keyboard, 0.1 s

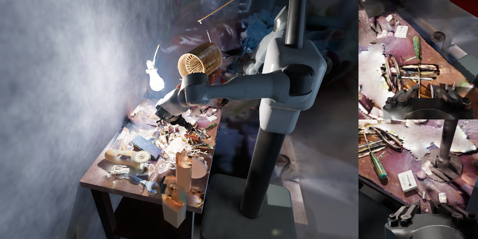R 303 843 1408, -55 82 -16, -28 1 96, 22. L 80 840 1114, 53 74 41, 64 -3 -77, 24. Camera 925, 0 57 82, 100 0 0

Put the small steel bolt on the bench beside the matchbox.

esc
